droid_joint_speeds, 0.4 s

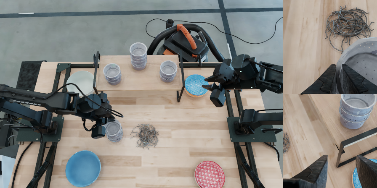R joints -22 50 63 -56 3 1, 105 -239 289, 32 66 -67, 90 -43 1, 27. L joints 0 65 39 -22 -1 -1, 5 145 152, 2 -65 -76, -100 -3 0, 6. Camera -298 4 1022, 44 2 -90, 0 -100 -2

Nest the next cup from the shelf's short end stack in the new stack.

[0.00, 0.00, 0.00, 0.00, 0.00, 0.00, 0.66, 0.00, 0.01, -0.04, 0.06, 0.00, 0.01, 1.00]
